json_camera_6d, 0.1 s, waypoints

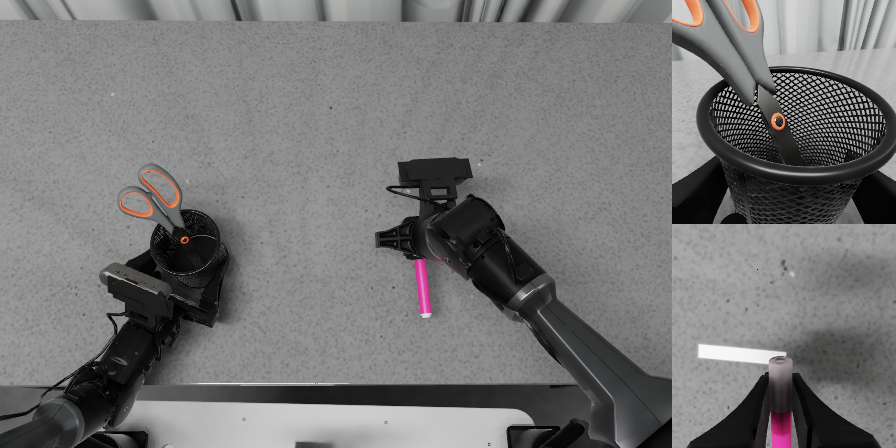R 115 20 804, -11 8 99, 99 -6 12, 15. L -203 47 815, 36 -77 53, 93 36 -11, 84. Camera 835, 1 -32 -95
{"right": {"position": [0.115, 0.020, 0.804], "rotation": [-0.073, -0.994, 0.076, 0.991, -0.064, 0.120], "gripper": 0.015}, "left": {"position": [-0.203, 0.047, 0.815], "rotation": [0.105, -0.531, -0.841, 0.927, 0.358, -0.111], "gripper": 0.084}}

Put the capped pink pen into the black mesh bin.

{"right": {"position": [0.039, 0.003, 0.742], "rotation": [-0.234, -0.926, -0.296, 0.882, -0.331, 0.336], "gripper": 0.000}, "left": {"position": [-0.203, 0.047, 0.816], "rotation": [0.103, -0.524, -0.846, 0.926, 0.360, -0.110], "gripper": 0.042}}
